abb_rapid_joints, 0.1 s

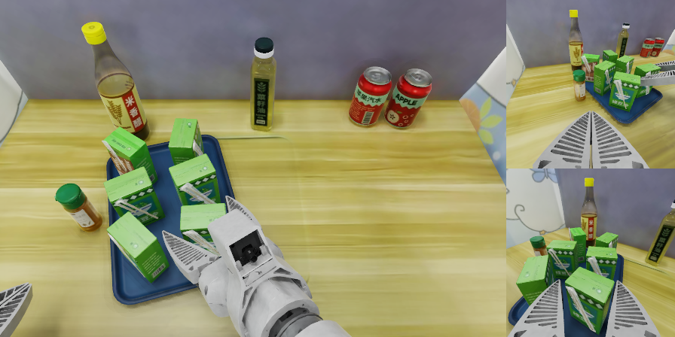R joints -77 -2 -48 -127 6 -59 -20, 450 201 76, 73 49 -49, 56 -83 0, 95. L joints 128 16 -53 -135 -28 28 -46, 334 414 95, 80 -28 -53, -33 -94 0, 0. Camera 208 121 556, 58 0 -82, 1 -100 0
T_ROB_R: MoveAbsJ [-77.4,-1.8,-48.3,-127.4,6.0,-59.3,-19.9], vmax, fine, tool0;
T_ROB_R: g_MoveTo 94.8;
T_ROB_L: MoveAbsJ [128.5,16.2,-53.3,-134.8,-28.0,27.8,-46.4], vmax, fine, tool0;
T_ROB_L: g_MoveTo 0.0;

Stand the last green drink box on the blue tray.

T_ROB_R: MoveAbsJ [-78.7,-3.3,-48.5,-129.4,5.8,-58.1,-19.9], vmax, fine, tool0;
T_ROB_R: g_MoveTo 95.4;
